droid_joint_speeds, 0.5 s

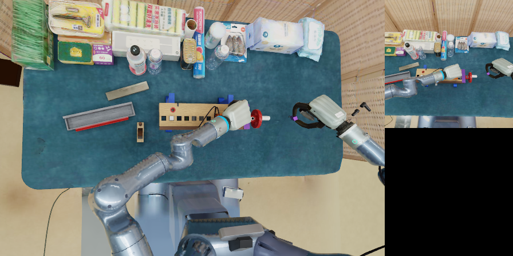R joints 18 -53 58 -94 177 19 107, 412 -252 259, -26 60 -76, 89 45 6, 13, tips -15 99 110, -35 112 138, -40 78 98, -55 78 85, -68 79 71. L joints -66 -88 -36 -82 -52 -1 -195, 421 -57 157, 1 -7 -100, 30 -95 7, 0, tips -9 101 103, 11 107 141, 17 79 86, 33 80 75, 51 81 71. Camera 352 246 948, 4 -20 -98, -1 -98 20

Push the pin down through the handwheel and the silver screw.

[0.35, -0.42, -0.21, 0.02, -0.02, -0.31, 0.48, 1.00, 0.000, 0.000, 0.000, 0.000, 0.000, 0.000, 0.000, 0.000, 0.000, 0.000, 0.000, 0.000, 0.000, 0.000, 0.000, 0.00, 0.00, 0.00, 0.00, 0.00, 0.00, 0.00, 1.00, 0.000, 0.000, 0.000, 0.000, 0.000, 0.000, 0.000, 0.000, 0.000, 0.000, 0.000, 0.000, 0.000, 0.000, 0.000]
